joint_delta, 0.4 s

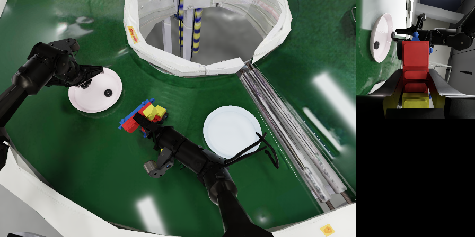R joints 24 120 -66 -55 -58 -67, 409 67 150, 37 92 -8, -18 15 97, 31. L joints -4 128 -110 12 62 -38, 523 316 53, 29 18 -94, -53 85 1, 27. Camera 168 -115 748, 41 13 -90, 27 -96 -1

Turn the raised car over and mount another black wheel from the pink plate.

R500500500500500501469 L417391500473531544473
